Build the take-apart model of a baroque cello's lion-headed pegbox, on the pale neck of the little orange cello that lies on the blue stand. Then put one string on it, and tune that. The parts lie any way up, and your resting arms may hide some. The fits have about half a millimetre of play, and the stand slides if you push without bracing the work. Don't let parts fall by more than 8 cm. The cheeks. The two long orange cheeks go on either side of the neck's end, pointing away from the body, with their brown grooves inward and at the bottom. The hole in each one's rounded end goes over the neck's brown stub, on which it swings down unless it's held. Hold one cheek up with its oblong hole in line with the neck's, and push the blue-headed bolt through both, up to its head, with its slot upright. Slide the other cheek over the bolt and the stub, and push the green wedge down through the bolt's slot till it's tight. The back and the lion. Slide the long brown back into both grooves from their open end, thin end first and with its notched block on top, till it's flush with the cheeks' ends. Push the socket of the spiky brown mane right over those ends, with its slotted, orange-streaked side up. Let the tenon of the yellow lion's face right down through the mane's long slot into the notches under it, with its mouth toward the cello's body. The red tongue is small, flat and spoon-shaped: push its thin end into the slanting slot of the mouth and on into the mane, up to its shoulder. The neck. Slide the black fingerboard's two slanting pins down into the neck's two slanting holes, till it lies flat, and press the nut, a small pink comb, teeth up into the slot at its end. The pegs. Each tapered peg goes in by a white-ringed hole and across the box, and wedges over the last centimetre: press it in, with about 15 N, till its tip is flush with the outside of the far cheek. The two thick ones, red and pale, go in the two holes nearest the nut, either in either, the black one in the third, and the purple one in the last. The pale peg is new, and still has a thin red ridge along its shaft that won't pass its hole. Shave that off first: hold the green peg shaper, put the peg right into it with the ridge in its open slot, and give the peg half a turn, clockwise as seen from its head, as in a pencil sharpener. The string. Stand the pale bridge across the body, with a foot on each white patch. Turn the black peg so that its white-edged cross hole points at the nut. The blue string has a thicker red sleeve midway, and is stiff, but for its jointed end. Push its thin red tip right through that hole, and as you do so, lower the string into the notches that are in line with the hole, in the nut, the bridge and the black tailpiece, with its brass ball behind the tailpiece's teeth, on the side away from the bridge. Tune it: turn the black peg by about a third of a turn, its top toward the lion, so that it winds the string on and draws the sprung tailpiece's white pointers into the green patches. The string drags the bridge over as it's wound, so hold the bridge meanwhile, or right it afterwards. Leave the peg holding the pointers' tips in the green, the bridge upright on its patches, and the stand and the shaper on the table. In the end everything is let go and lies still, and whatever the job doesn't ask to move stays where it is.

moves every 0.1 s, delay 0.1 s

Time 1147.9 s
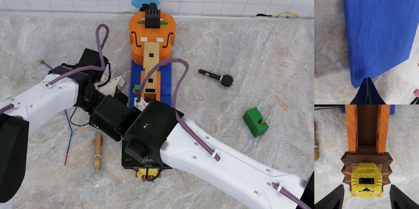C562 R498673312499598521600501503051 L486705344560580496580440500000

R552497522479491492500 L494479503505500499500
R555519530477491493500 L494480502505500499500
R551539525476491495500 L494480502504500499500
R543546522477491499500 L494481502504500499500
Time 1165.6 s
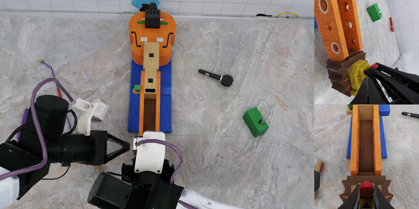C562 R498678314501561579600501498015 L488673316585549520553421468000

R500503500
R500503500
R500502499
R500502499
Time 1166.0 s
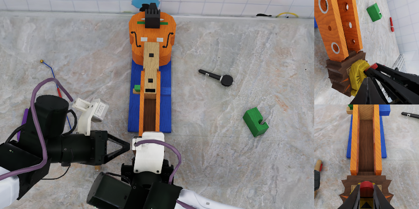C562 R498678314502561579600500498015 L488673316585549520553421468000

hold
R500500500498500500490
R500498500496500501490
R499497500497500501490
R499497500498500502490
R499497501
R499497500498500502490
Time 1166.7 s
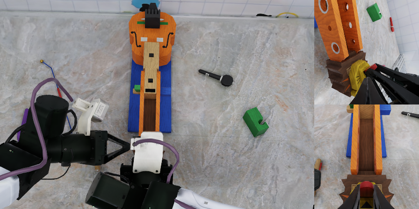C562 R498678314502562579600499498015 L488673316585549520553421468000

R498498499498499502490
R497500497499499503490
R498502496497498502490
R499505494496498501490
R502514489492497499490
R503522484488496497490
R505528481486495495490
R507534479483495493490
R507533480484495493490
R507532481485496494490
R505522488490498496490
R504512496495499499490
R503506499497500501490
R501499501499501503490
R500500499498500503490
hold
hold
hold
hold
R500501498
R500501499
hold
R500501498
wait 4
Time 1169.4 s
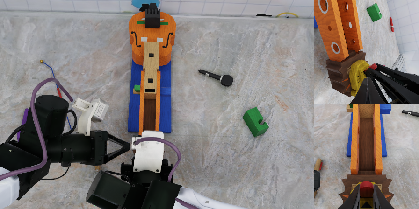C562 R498678314502562578600500498015 L488673316585549520553421468000

hold
hold
hold
R499501498500499500514
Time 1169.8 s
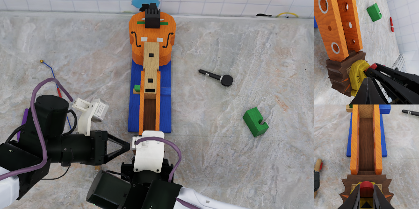C562 R498678314501563578600501497015 L488673316585549520553421468000

R498501497500499499509
R499501497500499499507
hold
R507494490501501496500
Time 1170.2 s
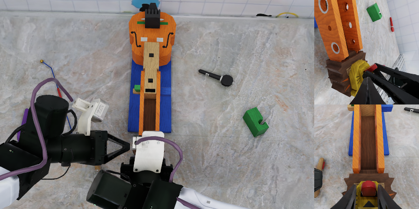C562 R497679314500563577600503497024 L488673316585549520553421468000

R512489480500502495500
R511480471500502494500
R508474466501501494500
R500466475504500498500
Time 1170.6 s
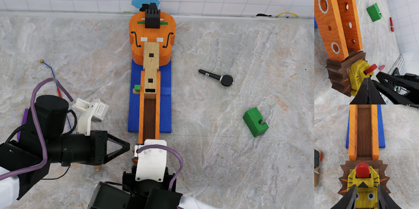C562 R498678304502567574600500498024 L488673316585549520553421468000

R496463484506500501500
R498469494506500501500
R500474500507501501500
R501478504507501500500
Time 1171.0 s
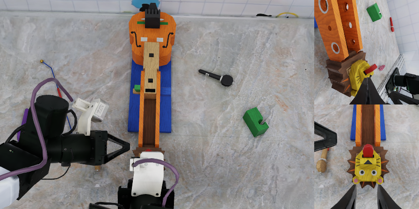C562 R497674300500567574600501499024 L488673316585549520553421468000

R500479505507501500500
R499479505507500500500
R498479505507500500500
R499481505507500500500
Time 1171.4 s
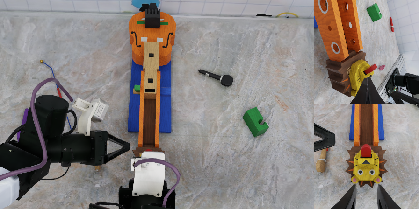C562 R497672300500567574600502498024 L488673316585549520553421468000

R500485505506500499500
R502491504505500498500
R502495503504500498500
R501498502
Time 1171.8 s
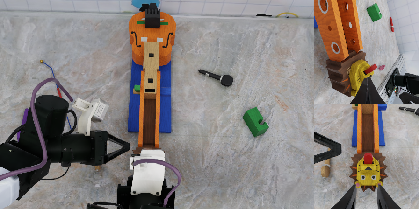C562 R497669301501563577600502498024 L488673316585549520553421468000

hold
hold
hold
hold
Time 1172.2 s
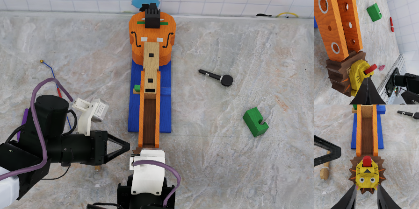C562 R497668301501562578600501498024 L488673316585549520553421468000

hold
hold
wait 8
L483502505495491499532
L465504510490481498532
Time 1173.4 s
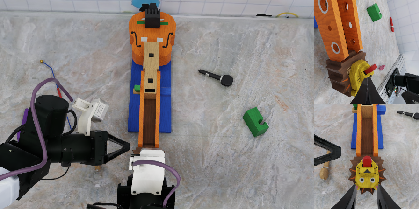C562 R497668301501562578600501498024 L488673316585549520553421468011

L442506512486471497520
L426507515484464496500
L421509511483462494500
L420512506483462493500
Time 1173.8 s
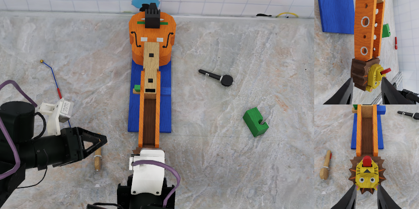C562 R497668301501562578600501498024 L463674321574549546555417500031

L421515500484463491500
L422515496485463490500
L424516491486464488500
L426515488488465486500
